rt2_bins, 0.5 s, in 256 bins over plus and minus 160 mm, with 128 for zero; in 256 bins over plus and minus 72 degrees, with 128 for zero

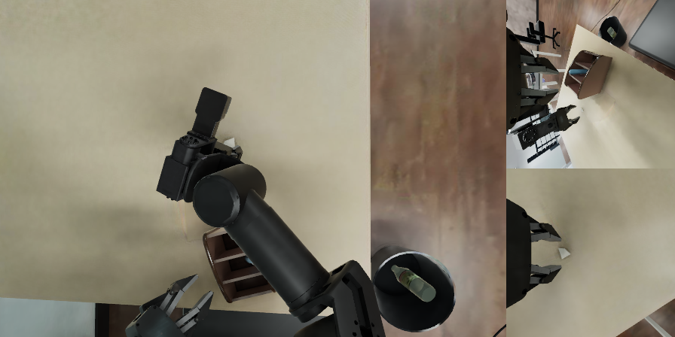R 528 -9 58, 24 -8 -97, -37 -93 -1, 52. L 270 -2 209, 51 -42 -75, 74 66 12, 31. Camera 458 -196 845, 3 15 -99, 1 -99 -15

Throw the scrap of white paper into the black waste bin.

0 134 127 99 129 130 126 132 128 128 128 128 128 128 181
